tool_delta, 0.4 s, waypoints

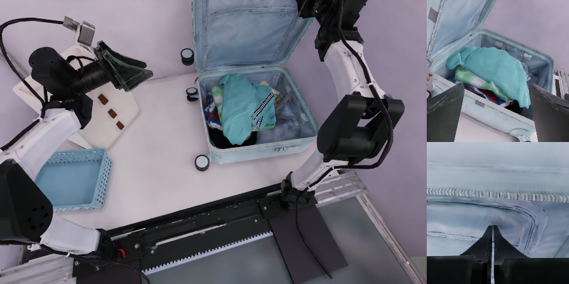R 262 265 697, -28 -18 94, 96 1 28, 0. L -193 354 467, 84 -14 52, 47 -27 -84, 68. Camera 720, 0 85 53, 100 0 0

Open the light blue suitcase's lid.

R493511584499488498500 L421492393557476486487
